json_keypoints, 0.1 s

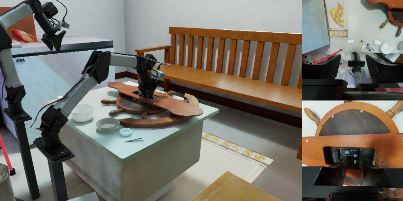R 599 -148 61, 57 17 -80, -1 -98 -21, 39. L 273 283 319, 49 3 -87, 4 -100 -1, 87. Camera -278 -1086 513, 65 67 -35, 72 -69 0
{"right": {"points": [530.8, -168.8, 157.1, 599.3, -119.3, 67.0, 599.0, -176.7, 54.4]}, "left": {"points": [213.9, 279.7, 423.5, 275.2, 229.3, 318.7, 271.0, 336.2, 319.5]}}

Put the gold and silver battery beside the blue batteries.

{"right": {"points": [524.2, -157.8, 138.8, 584.3, -109.8, 43.3, 584.1, -159.2, 31.8]}}
